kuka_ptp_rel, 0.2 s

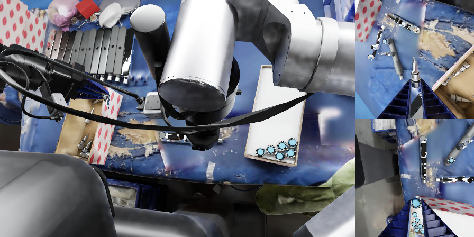R joints -88 -69 51 -127 -116 91 -93, 229 -111 202, -16 22 -96, 98 -5 -17, 21. L joints -89 91 -86 -105 -45 -62 42, 334 189 148, -12 -54 -83, -46 77 -44, 19. Camera 143 -204 707, 21 30 -93, 6 -96 -29

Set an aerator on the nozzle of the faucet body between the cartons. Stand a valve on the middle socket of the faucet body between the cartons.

R: PTP_REL {A1 -0.50, A2 0.47, A3 0.01, A4 0.32, A5 -0.15, A6 0.16, A7 0.37}
R: GRIP(0.0)
L: PTP_REL {A1 4.83, A2 0.22, A3 0.42, A4 3.88, A5 8.14, A6 0.72, A7 6.64}
L: GRIP(0.0)
